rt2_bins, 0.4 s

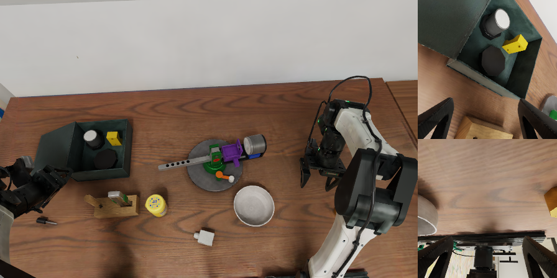R 269 -332 107, -48 12 -87, -22 -98 -1, 70. L 322 410 148, 66 -19 -73, 40 -73 55, 66. Camera 55 -3 819, 48 -3 -88, -6 -100 -1

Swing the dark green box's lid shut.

0 119 89 116 128 136 180 59 133 156 104 94 97 161 73
